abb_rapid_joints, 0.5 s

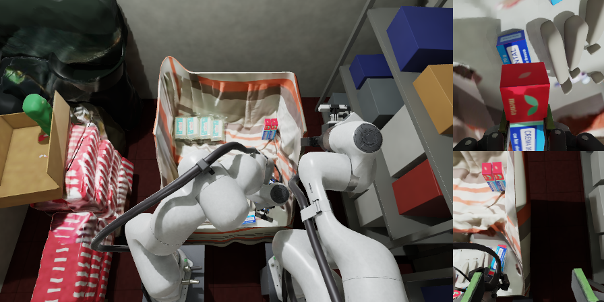R joints -4 -63 -6 -160 -3 126 -6, 349 -313 407, 48 -2 -87, -1 -100 2, 91. L joints -62 29 8 -132 57 169 91, 301 -189 -12, 31 -5 -95, 34 94 7, 36. Camera -135 39 1240, 48 -3 -88, -3 -100 1
T_ROB_R: MoveAbsJ [-4.1,-63.1,-6.2,-159.8,-3.1,126.0,-5.7], vmax, fine, tool0;
T_ROB_R: g_MoveTo 90.5;
T_ROB_L: MoveAbsJ [-62.2,29.2,8.0,-132.4,57.4,168.8,91.0], vmax, fine, tool0;
T_ROB_L: g_MoveTo 36.0;

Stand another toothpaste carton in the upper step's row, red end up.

T_ROB_R: g_MoveTo 90.6;
T_ROB_L: MoveAbsJ [-34.5,15.9,-13.5,-137.5,22.2,164.6,128.1], vmax, fine, tool0;
T_ROB_L: g_MoveTo 0.4;
